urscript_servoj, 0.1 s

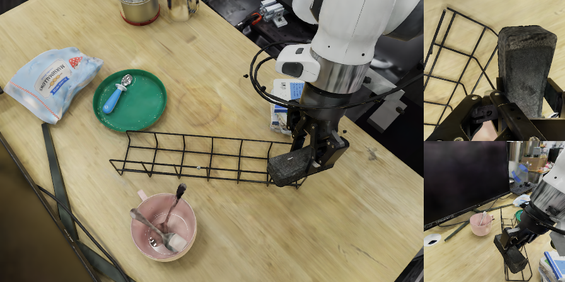R joints 7 3 27 -143 1 170 53, 468 319 164, 31 24 -92, 28 90 33, 48. Camera 774 402 757, -30 -34 -89, -75 66 0
servoj([0.1205, 0.0603, 0.4724, -2.4961, 0.0185, 2.9625, 0.9189])
rq_move(115)

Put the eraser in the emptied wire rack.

servoj([0.0878, 0.0333, 0.4571, -2.5260, 0.0916, 2.9740, 0.9059])
rq_move(234)
